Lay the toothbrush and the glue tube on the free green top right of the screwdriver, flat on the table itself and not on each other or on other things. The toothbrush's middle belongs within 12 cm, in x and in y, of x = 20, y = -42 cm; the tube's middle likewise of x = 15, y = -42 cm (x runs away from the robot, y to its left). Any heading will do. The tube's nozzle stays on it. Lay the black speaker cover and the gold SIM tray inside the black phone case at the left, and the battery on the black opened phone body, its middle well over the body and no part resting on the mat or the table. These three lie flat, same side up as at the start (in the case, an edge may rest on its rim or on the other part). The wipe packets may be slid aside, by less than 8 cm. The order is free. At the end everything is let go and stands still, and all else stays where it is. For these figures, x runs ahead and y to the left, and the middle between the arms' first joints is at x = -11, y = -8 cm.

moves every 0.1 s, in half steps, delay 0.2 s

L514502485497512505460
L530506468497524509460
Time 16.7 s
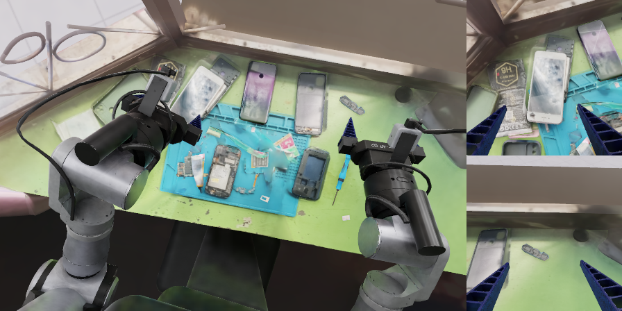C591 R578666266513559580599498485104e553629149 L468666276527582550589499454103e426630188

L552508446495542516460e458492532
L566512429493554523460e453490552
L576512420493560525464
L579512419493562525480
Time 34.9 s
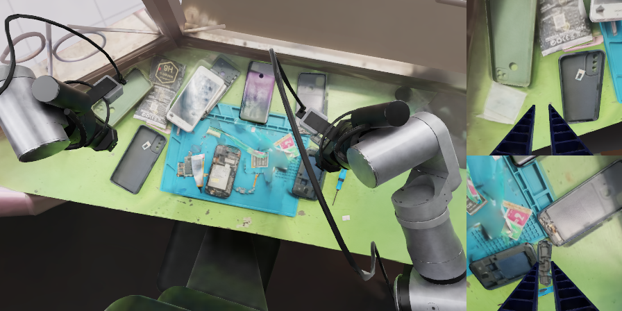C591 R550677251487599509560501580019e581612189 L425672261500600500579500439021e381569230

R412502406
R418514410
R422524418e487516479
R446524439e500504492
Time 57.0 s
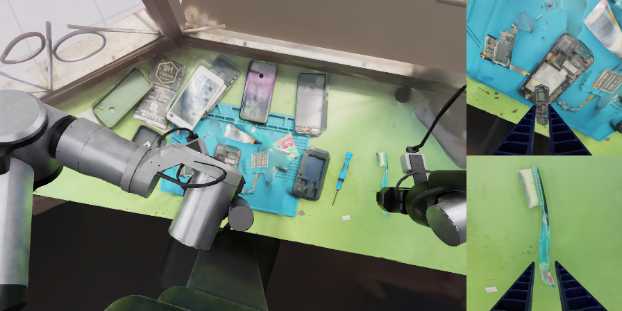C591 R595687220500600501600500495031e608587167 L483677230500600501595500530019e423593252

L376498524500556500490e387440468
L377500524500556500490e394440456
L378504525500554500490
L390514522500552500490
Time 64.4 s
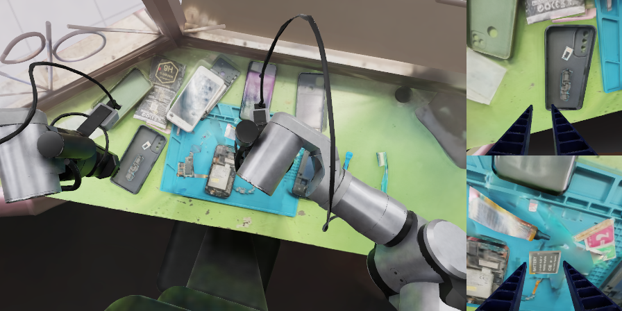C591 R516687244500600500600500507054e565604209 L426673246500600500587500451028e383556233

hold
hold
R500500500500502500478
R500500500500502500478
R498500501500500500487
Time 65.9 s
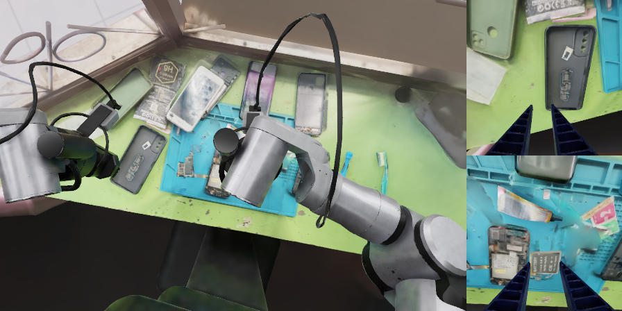C591 R504677240500600501599500488042e560603212 L426673246500600500587500451028e383556233

R455516483501516497490
R479510494499508498490
R491502497
hold
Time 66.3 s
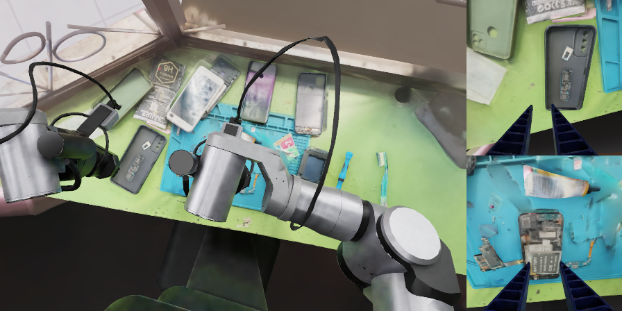C591 R492680236500600500596500473042e552603214 L426673246500600500587500451028e383556233

hold
hold
R497510499
R497522499
R501524497
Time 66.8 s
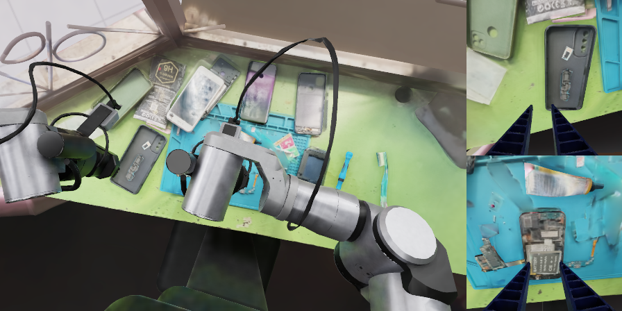C591 R492681236500600500596500473042e551604214 L426673246500600500587500451028e383556233

R501516497e504490507
R500512500e504486511
R506510505
R505506503500502500514
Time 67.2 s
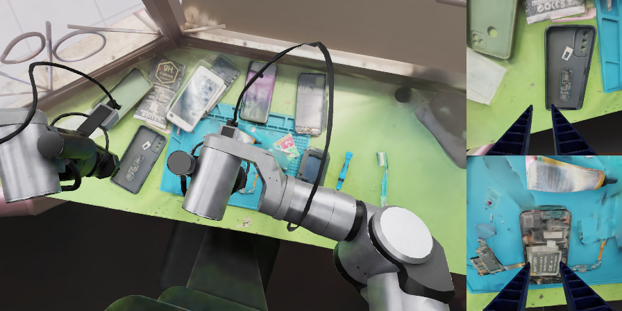C591 R491684235500600500597500474042e550604214 L426673246500600500587500451028e383556233

R503502501500500500512
R503502501500500500509
hold
hold
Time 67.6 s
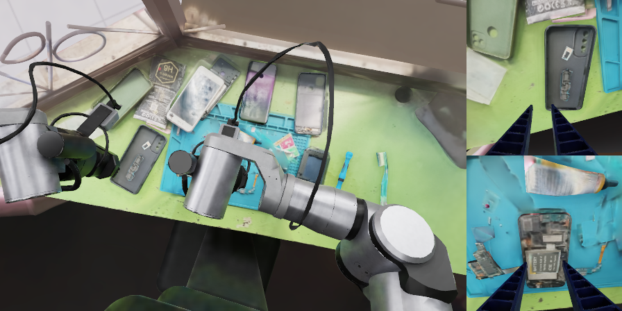C591 R492685236500600500596500474053e551602215 L426673246500600500587500451028e383556233

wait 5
R503478503
R504458505
R503456518503480501484
R505468524503458501485
R514480531502442499491
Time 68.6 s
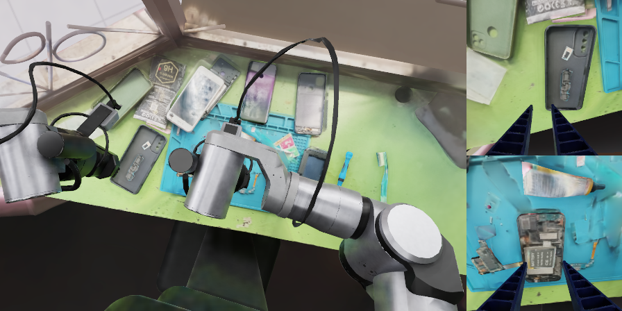C591 R493680237500600500598500479047e551600217 L426673246500600500587500451028e383556233

R516488539500434500500e497460524
R522494543502434499500e496462522
R525498547504434499500
R524500543501434497500
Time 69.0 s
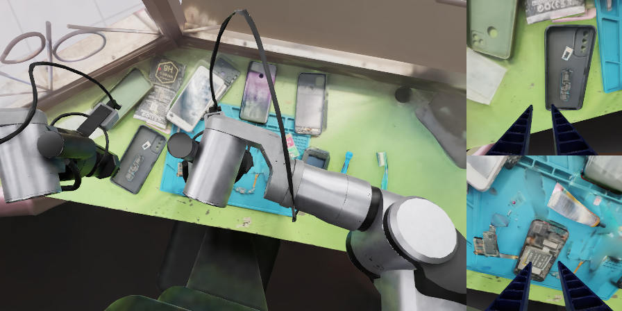C591 R495677242499600500598501520039e551595220 L426673246500600500587500451028e383556233

R522500543499434498500
R519500542500432500500
R519500540502432499500
R518500538502438499500
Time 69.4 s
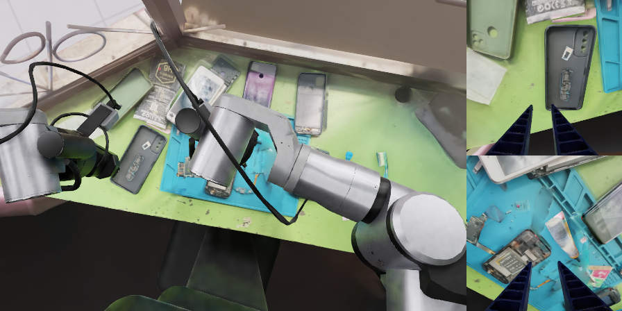C591 R500677252499600500571501570039e550589223 L426673246500600500587500451028e383556233

R518498536500444500500
R511498522500470500500
R505498509502494499500
hold
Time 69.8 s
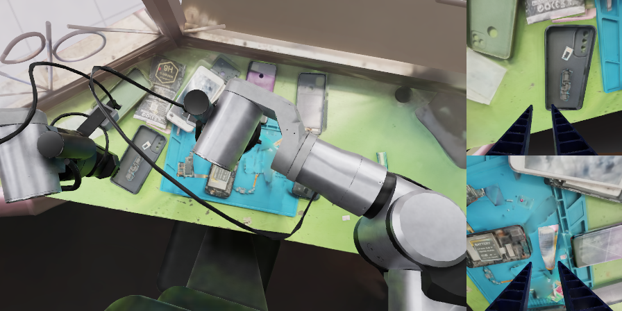C591 R503677258499600500542501591039e550587224 L426673246500600500587500451028e383556233

hold
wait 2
R502518499
R505536496
R506546494
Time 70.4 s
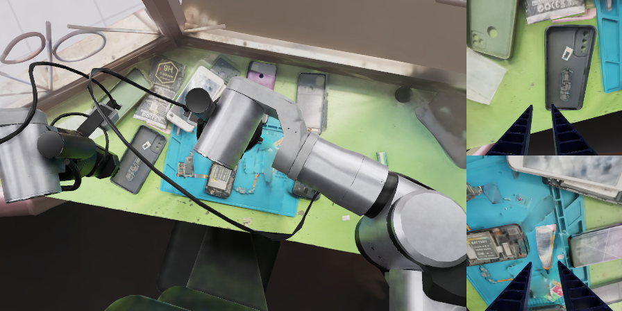C591 R504678259499600501540500591039e550588224 L426673246500600500587500451028e383556233

R503542495
R501530497
R499518498
R497508499
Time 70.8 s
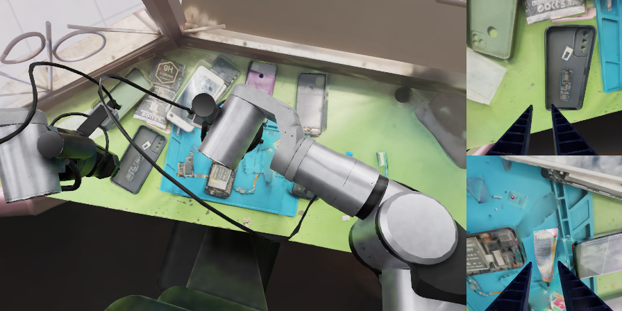C591 R505686258499600500541500591039e549591222 L426673246500600500587500451028e383556233

hold
hold
hold
R500502500500502500477
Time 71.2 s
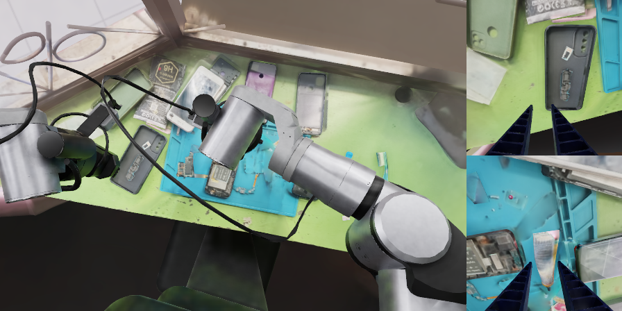C591 R505687258499600500541500591039e548591222 L426673246500600500587500451028e383556233

R500500500500502500477
R500500500500500500487
R500500500500500500490
R500500500500500500490
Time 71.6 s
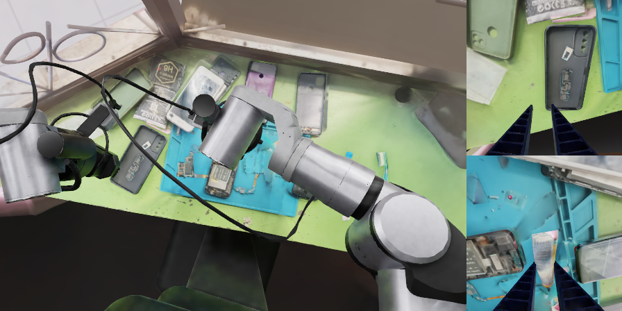C591 R505687258499600500541500591026e548591222 L426673246500600500587500451028e383556233

R500500500500500500490
R501480497
R501460497
R531446486500514500490
R560446471500530500490
R589468456500540500490
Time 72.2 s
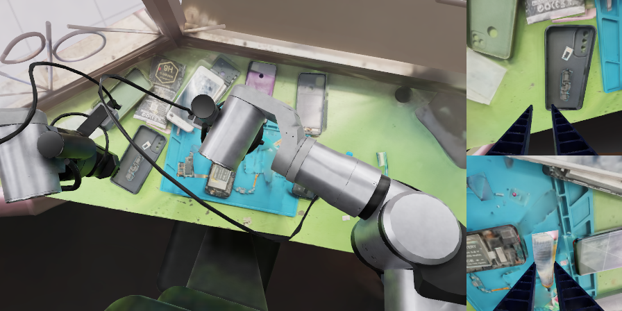C591 R507681257500600500545500589026e554589222 L426673246500600500587500451028e383556233

R595488443499544503490
R604498438498546501490
R603498441500546500490
R603498441501546502490e600508423
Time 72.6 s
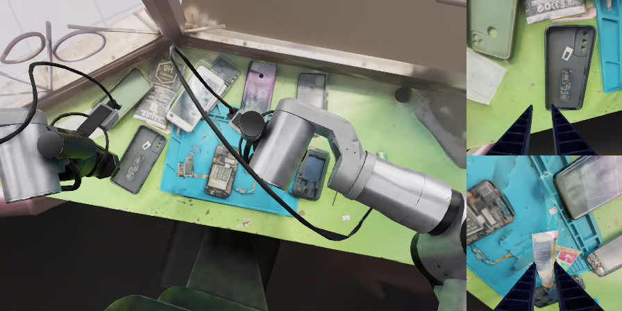C591 R527677247500600500572500570026e575587215 L426673246500600500587500451028e383556233

R603498441501546502490e595506414
R602500439501548502490
R604498443500548500490
R606502442500548500490
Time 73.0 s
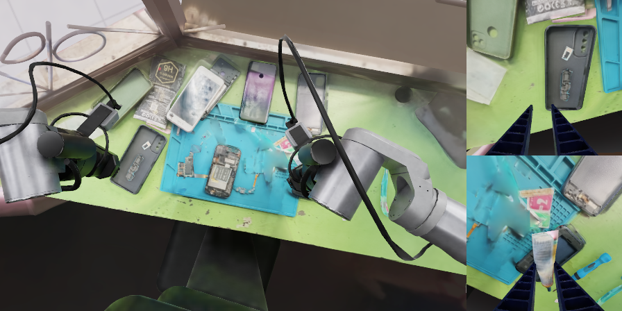C591 R549677235500600500591500541026e594586200 L426673246500600500587500451028e383556233

R604504443501548502490
R594514446498544501490
R584522453500540500490
R561522466500530500490e516498445
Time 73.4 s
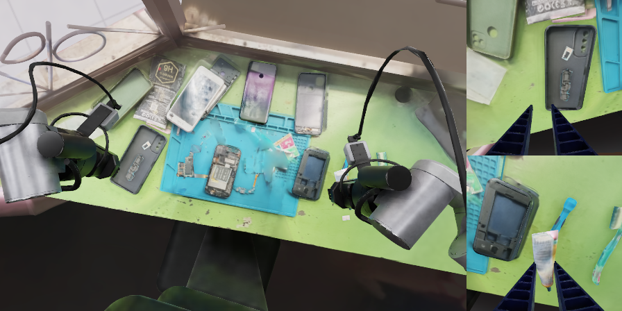C591 R570678224500600500600500508026e606582183 L426673246500600500587500451028e383556233

R545518476499522498490e509504462
R518508492500510500490
R510502499
R503498503
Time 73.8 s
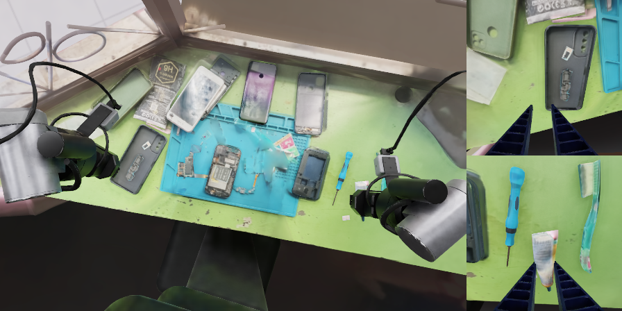C591 R578682218500600500600500493026e609580175 L426673246500600500587500451028e383556233

hold
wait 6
R500512500
R500522500
R499524496
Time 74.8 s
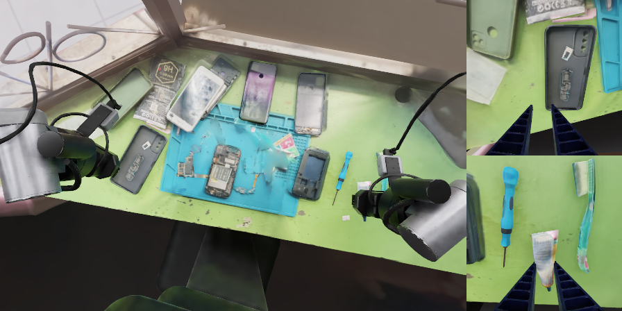C591 R579682219500600501600500492026e609581175 L426673246500600500587500451028e383556233

R498520494
R499514496
R497512497
R497508497
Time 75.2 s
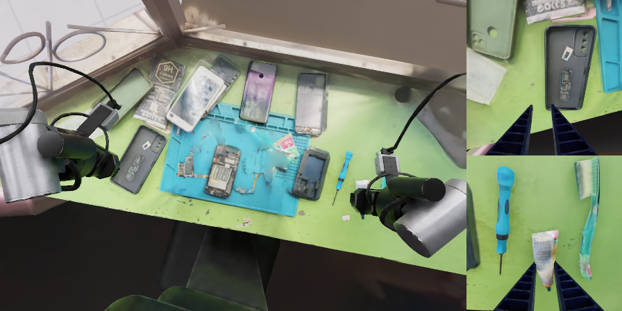C591 R579686219500600501600500492026e608582175 L426673246500600500587500451028e383556233

R499506496
R499504496
R499504496
R497504497
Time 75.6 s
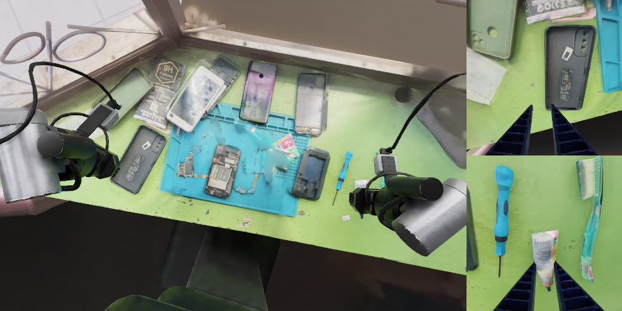C591 R579687219500600500600500492026e608583175 L426673246500600500587500451028e383556233

R497504497
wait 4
R500500500500500500517
R500500500500500500517
R500500500500500500512
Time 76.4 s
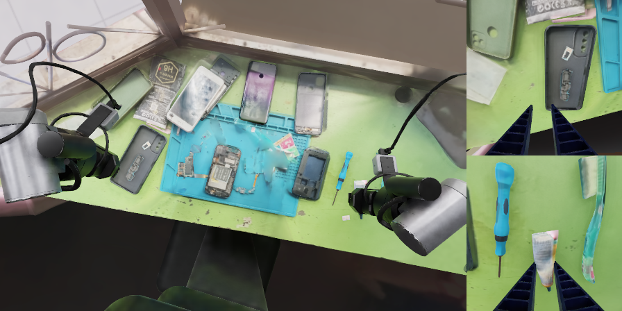C591 R579687219500600500600500492029e608583175 L426673246500600500587500451028e383556233

hold
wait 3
R502480499
R502462499
R523440507
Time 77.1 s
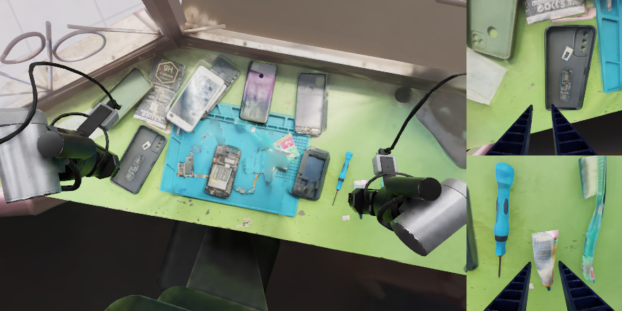C591 R579687218500600500600500492041e608582175 L426673246500600500587500451028e383556233

R546430513
R584448520
R603472522
R609484520
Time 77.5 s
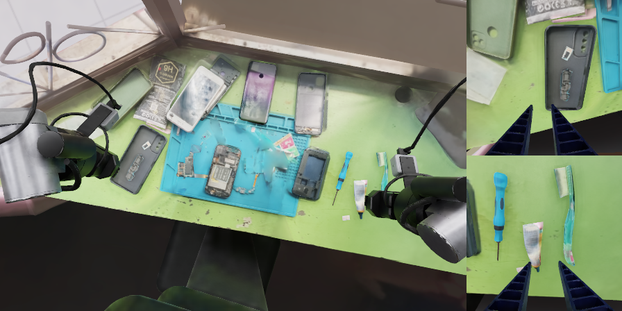C591 R587675220499600500600501494041e611575172 L426673246500600500587500451028e383556233

R598484520
R572488515
R552490513
R524494509
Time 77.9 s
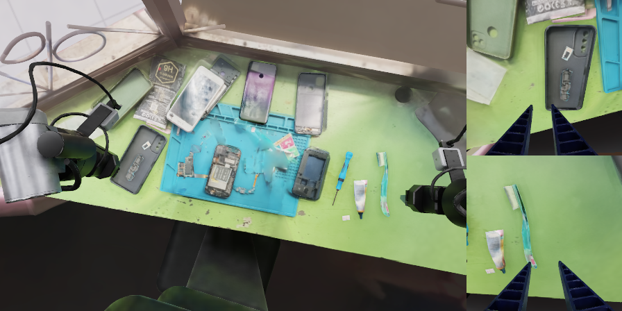C591 R607673222500600499600500493041e612571171 L426673246500600500587500451028e383556233

R508494506
R499496503
R499496503e501508496
R499496503
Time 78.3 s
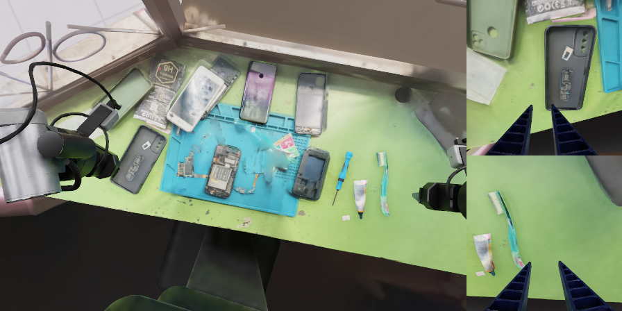C591 R610673223500600500600500492041e612571171 L426673246500600500587500451028e383556233

R497500503
hold
hold
hold
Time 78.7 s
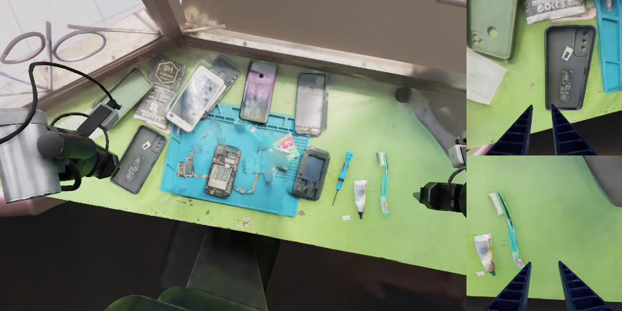C591 R610672223500600500600500492041e612571170 L426673246500600500587500451028e383556233

hold
hold
hold
hold
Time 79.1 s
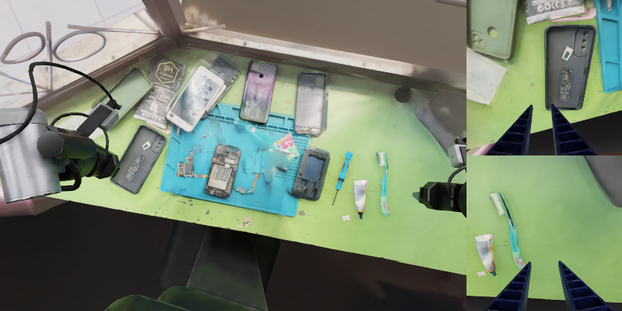C591 R610672223500600500600500492041e612571170 L426673246500600500587500451028e383556233

hold
hold
hold
hold
